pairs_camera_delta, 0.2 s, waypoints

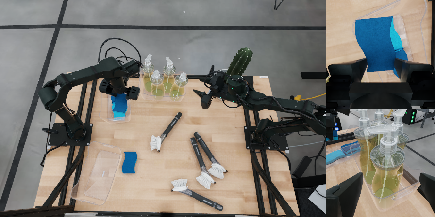R 164 -107 937, -81 -32 49, 51 -78 35, 62. L -205 -55 1005, -3 45 89, -97 -23 9, 55. Camera 1039, 1 -40 -92

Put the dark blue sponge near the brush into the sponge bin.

R: position x=+0 y=+0 z=+0 rotation rx=-0.4 ry=+0.8 rz=-0.2 grip=+1 | L: position x=-40 y=+1 z=+28 rotation rx=+2.0 ry=-2.5 rz=-6.6 grip=-40
